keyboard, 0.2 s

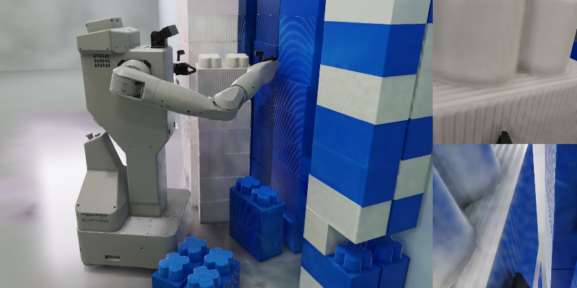R 194 353 2096, -37 35 86, 93 12 34, 0. L -123 339 2122, 90 2 -43, -43 -6 -90, 0. Camera 1268, 0 34 94, 100 0 0

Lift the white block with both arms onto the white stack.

R> f7 w3 L> f7 w2
